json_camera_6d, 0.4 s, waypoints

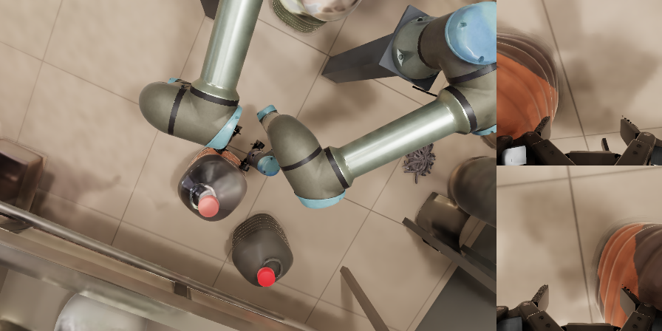R -6 -56 1411, -28 -18 94, -56 83 -1, 88. L -68 -109 1359, 26 8 96, 62 -78 -11, 87. Camera 1531, 5 22 -97
{"right": {"position": [-0.006, -0.056, 1.411], "rotation": [0.781, 0.524, 0.339, -0.555, 0.832, -0.006], "gripper": 0.088}, "left": {"position": [-0.068, -0.109, 1.359], "rotation": [-0.741, -0.622, 0.253, 0.618, -0.779, -0.105], "gripper": 0.087}}

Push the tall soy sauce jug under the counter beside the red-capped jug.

{"right": {"position": [-0.004, -0.059, 1.415], "rotation": [0.779, 0.525, 0.344, -0.552, 0.834, -0.022], "gripper": 0.088}, "left": {"position": [-0.067, -0.110, 1.360], "rotation": [-0.746, -0.610, 0.266, 0.614, -0.785, -0.080], "gripper": 0.087}}
